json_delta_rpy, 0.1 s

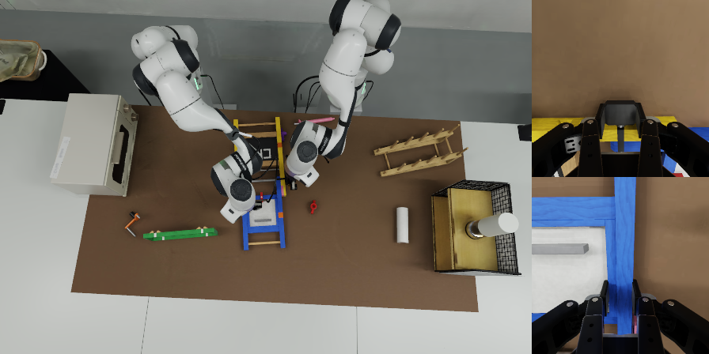R 615 -53 25, 1 0 -100, 9 -100 0, 28. L 479 120 20, 1 -10 -99, 100 9 0, 38. Camera 875 42 1449, -27 -1 -96, -4 100 0

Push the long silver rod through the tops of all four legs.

{"right": {"position": {"x": 0.0, "y": -0.4, "z": 0.0}, "grip": 0.00}, "left": {"grip": 0.00}}
